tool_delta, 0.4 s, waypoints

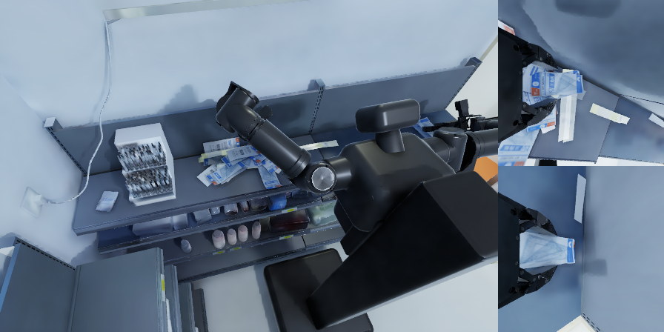R 1001 991 1024, -23 70 67, 95 2 30, 75. L 73 977 875, 37 90 25, 61 -3 -79, 76. Camera 1027, 0 80 60, 100 0 0

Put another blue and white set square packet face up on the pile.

R490500514500500500491 L500504503501500500493
